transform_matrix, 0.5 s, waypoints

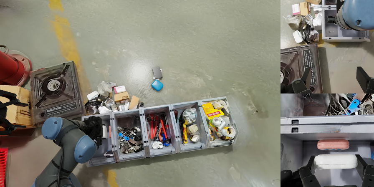R 377 149 89, 14 -34 -93, -92 -38 0, 65. L 349 371 363, 14 -34 -93, -93 -38 0, 74. Camera 339 -56 912, 33 8 -94, 24 -97 0
right matrix: 0.353 -0.925 0.141 0.377 -0.861 -0.381 -0.338 0.149 0.366 -0.002 -0.930 0.089; gripper: 0.065
left matrix: 0.352 -0.925 0.142 0.349 -0.859 -0.380 -0.345 0.371 0.373 -0.001 -0.928 0.363; gripper: 0.074

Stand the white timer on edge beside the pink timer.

right matrix: 0.354 -0.925 0.140 0.381 -0.859 -0.381 -0.341 0.144 0.369 0.000 -0.929 0.043; gripper: 0.026
left matrix: 0.352 -0.925 0.141 0.349 -0.859 -0.380 -0.345 0.371 0.373 0.000 -0.928 0.363
